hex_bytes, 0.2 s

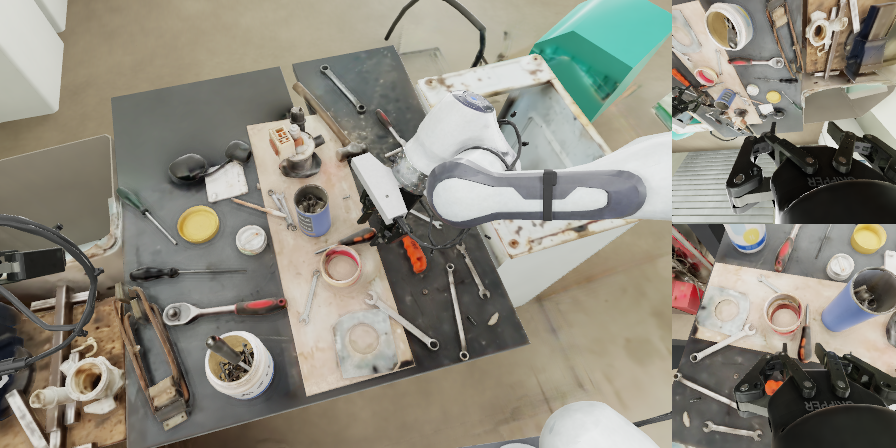R 68 770 383, -40 89 -21, -44 1 90, 52. L -375 462 187, -5 88 47, -99 0 -12, 88. Camera 843, 0 89 46, 100 0 0

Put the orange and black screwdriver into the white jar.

7CC8098397F281E80F69F800800800800800800000
